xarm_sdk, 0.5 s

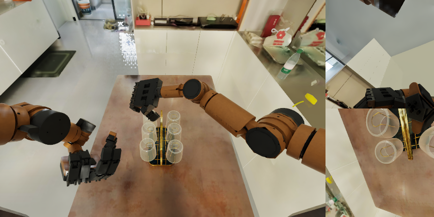R 620 48 191, 9 -43 -90, -86 -49 15, 106, tips -92 -60 160, -144 -171 148, -121 -194 146, -37 -90 42, -19 -109 36. L 374 179 333, 69 -42 59, -67 -4 74, 106, tips -93 59 160, -144 173 147, -120 195 145, -37 90 42, -19 109 34. Base. Head 0 49. Camera 99 3 799, 67 -2 -74, -1 -100 2
right.set_servo_cartesian([620.4, 48.1, 190.5, 170.4, -24.5, -56.2])
right.set_gripper_position(602)
right.move_thumb(-92.3, -59.9, 159.7)
right.move_index(-143.8, -171.2, 148.0)
right.move_middle(-121.2, -194.5, 145.6)
right.move_ring(-37.5, -90.4, 41.9)
right.move_little(-18.6, -109.0, 35.7)
left.set_servo_cartesian([373.7, 178.6, 332.6, 51.6, -18.1, 72.3])
left.set_gripper_position(598)
left.move_thumb(-93.4, 59.3, 159.9)
left.move_index(-144.2, 172.7, 147.3)
left.move_middle(-120.4, 194.6, 145.3)
left.move_ring(-37.1, 90.5, 41.9)
left.move_little(-18.7, 109.1, 33.8)
base.move(0.0, 0.0, 0.0)
head.move(0.0, 48.6)

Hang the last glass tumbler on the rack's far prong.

right.set_servo_cartesian([621.5, 48.1, 204.9, 170.7, -24.6, -56.3])
right.set_gripper_position(597)
right.move_ring(-37.6, -90.6, 41.9)
right.move_little(-18.8, -109.2, 35.6)
left.set_servo_cartesian([373.9, 178.5, 332.9, 51.6, -18.1, 72.3])
left.set_gripper_position(595)
left.move_thumb(-93.1, 59.1, 160.0)
left.move_index(-144.1, 172.6, 147.3)
left.move_middle(-120.6, 194.9, 145.3)
left.move_little(-18.6, 109.1, 34.1)
head.move(0.0, 48.5)
